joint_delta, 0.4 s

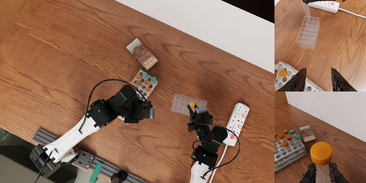R joints 0 82 50 6 -43 -20, 402 -138 238, 67 67 -32, 72 -70 3, 15. L joints -27 81 76 -45 29 32, 299 15 272, 30 -66 -69, -92 -39 -3, 32. Camera 159 -11 1470, 16 8 -98, 44 -90 0

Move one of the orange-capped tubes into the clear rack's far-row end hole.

R457632497657596572495 L428272148693210129499
